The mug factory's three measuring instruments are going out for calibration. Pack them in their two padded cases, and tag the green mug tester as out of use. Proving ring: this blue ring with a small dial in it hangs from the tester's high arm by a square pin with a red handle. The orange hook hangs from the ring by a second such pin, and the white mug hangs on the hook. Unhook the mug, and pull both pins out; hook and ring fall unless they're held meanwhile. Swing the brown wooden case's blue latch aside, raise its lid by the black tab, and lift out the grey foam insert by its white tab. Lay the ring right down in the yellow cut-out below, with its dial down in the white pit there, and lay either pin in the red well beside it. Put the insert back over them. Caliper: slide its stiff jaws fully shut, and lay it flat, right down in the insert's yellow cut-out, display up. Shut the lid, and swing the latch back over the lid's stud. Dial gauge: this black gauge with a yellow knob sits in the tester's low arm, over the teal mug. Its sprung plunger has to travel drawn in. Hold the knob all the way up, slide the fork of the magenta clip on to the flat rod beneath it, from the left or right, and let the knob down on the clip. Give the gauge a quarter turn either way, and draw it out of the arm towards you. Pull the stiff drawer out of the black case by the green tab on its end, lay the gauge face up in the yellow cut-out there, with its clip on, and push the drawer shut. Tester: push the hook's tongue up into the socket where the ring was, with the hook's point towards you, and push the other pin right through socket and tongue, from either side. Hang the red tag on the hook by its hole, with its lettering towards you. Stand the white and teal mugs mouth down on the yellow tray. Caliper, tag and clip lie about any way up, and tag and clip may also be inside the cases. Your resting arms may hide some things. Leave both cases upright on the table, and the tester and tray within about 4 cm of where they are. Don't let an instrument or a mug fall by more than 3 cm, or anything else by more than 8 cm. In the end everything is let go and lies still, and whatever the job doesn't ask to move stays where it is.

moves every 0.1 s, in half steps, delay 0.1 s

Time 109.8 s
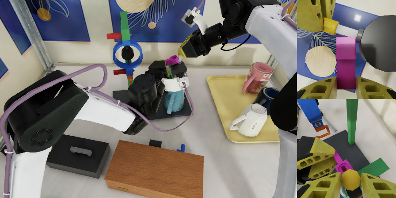C546 R525582387425558531539501592021 L514593386531486594529595505020

L527502492494510529490
L528502494492510529490
L528502494492510529490
L528502494492510531490
L522502494492510531490
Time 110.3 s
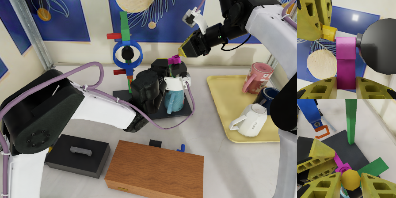C546 R525582387425558531539501592021 L516592386532489594520598504020

L516502493492508529490
L513502491492508529490
L511502491492506527490
L511502491492508527490
L513498491494508525490
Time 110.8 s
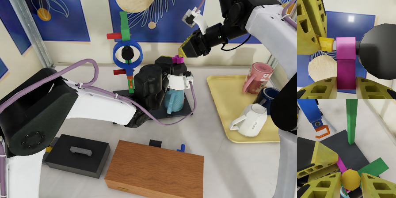C546 R525582387425558531539501592021 L517591387534495594509600502020

L513492491494508523490
L513494491495508516490
L511496491495508512490
L511496491497508508490
L511496491497508508490
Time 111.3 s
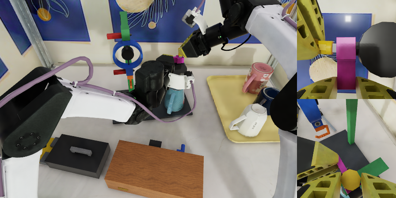C546 R525582387425558531539501592021 L518590387534498594502600501020

L511496491496508506490
L511496491496508506490
L511496491496508506490
L511496491496508506490
R498512504502500502490 L506494494496504506490
R498522506504500502490 L502494496496502504490
R499530508 L498494496498500504490
R497536510 L496494498
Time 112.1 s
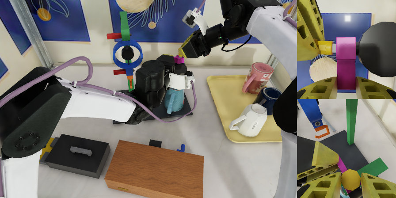C546 R525582387425557533539499592021 L518590386533499594501600501019

R497540508 L496494500
R496542506494498498490 L496492500
R496536506494498498490 L496494500
R496530506494498498490 L496494500
R496524506494498498490 L496494500
